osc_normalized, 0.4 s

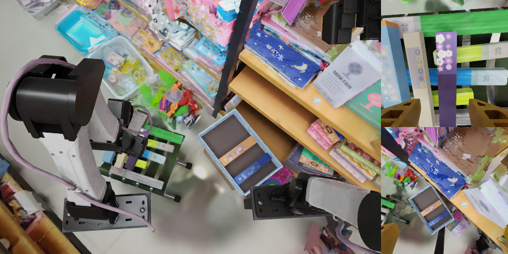R 273 -279 308, 45 -2 -89, -2 -100 1, 94. L 207 196 -135, 19 -6 -98, -42 -91 -2, 43. Camera -2 27 704, 28 -2 -96, -6 -100 0

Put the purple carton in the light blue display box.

[0.000, 0.000, 0.000, 0.000, 0.000, 0.000, -1.00, -0.003, -0.002, -0.004, -0.002, 0.002, 0.003, 0.12]
